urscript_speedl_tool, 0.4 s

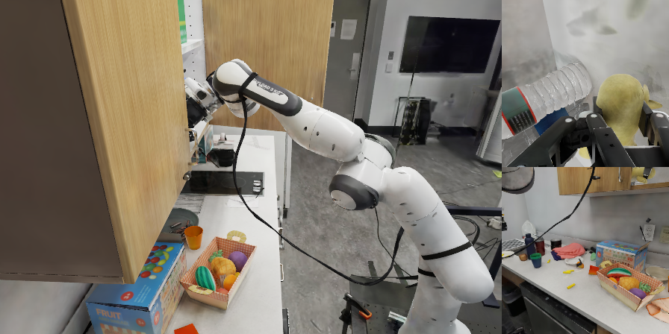R -279 351 922, -75 59 -30, 64 77 -10, 36. Camera 925, 0 43 90, 100 0 0

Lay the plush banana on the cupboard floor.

speedl(in_tool([-0.010, 0.018, 0.018, 0.00, -0.01, -0.01]), a=5)
rq_move(81)
